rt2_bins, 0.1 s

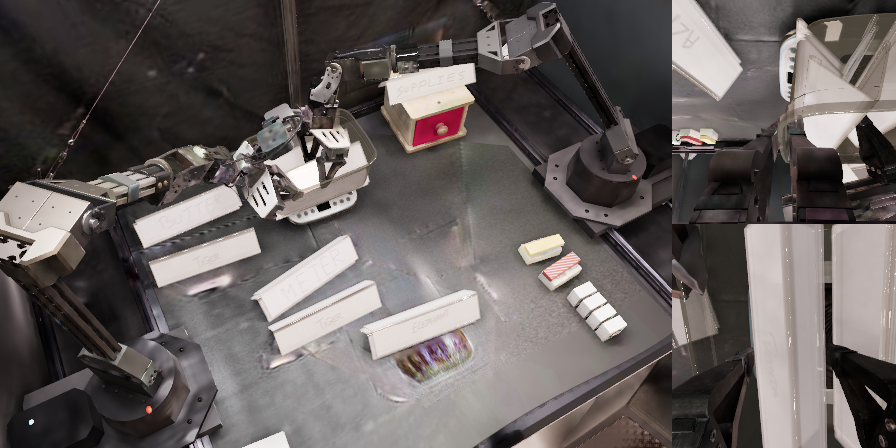R 252 41 80, -19 33 -93, 98 -4 -22, 61. L 202 106 119, -5 -71 -70, 100 -7 -1, 3. Camera -388 331 928, 50 -26 -82, -46 -89 0

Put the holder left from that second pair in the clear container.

0 127 128 126 128 128 128 171 128 128 128 128 128 128 255
